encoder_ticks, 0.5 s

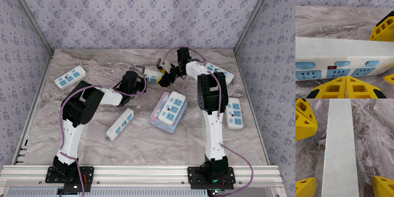R joints 11 136 103 -30 -43 -52, 507 -97 45, 20 73 -65, 96 -28 -1, 66. L joints -34 126 70 32 -2 -16, 483 -13 57, 77 -47 -43, -41 -88 24, 0. Camera -172 -30 932, 52 0 -85, 0 -100 0
2169,3591,3215,1711,1555,1452,66,1663,3481,2841,2407,2024,1861,0

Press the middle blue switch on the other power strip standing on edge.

2169,3591,3216,1711,1555,1453,32,1664,3489,2853,2405,2025,1862,0
